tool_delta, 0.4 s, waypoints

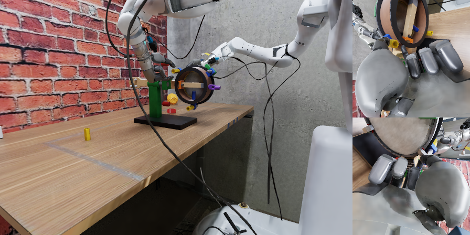R 35 -7 994, -34 21 -92, 53 -76 -37, 0, tips -53 -161 220, -56 -165 222, -30 -140 134, -6 -137 139, 10 -146 127. L -16 -7 901, 93 12 34, -17 98 12, 34, tips -61 149 218, -59 193 219, -28 153 120, -7 157 116, 12 161 110. Camera 242, 0 22 98, 100 0 0

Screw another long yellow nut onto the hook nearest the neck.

R500500500500500500500t499501500i500500500m500500500 L493500506504500499490t503504499i502495499m500500500r500500500
